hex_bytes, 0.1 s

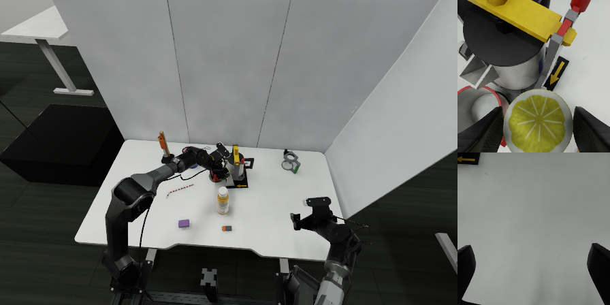R 305 720 300, -10 77 63, 99 1 14, 91. L 1 774 528, 46 84 28, 56 -3 -83, 56. Camera 938, 3 77 63, 100 -3 0

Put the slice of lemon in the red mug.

8008008008008008001778107188718197EC80C94A
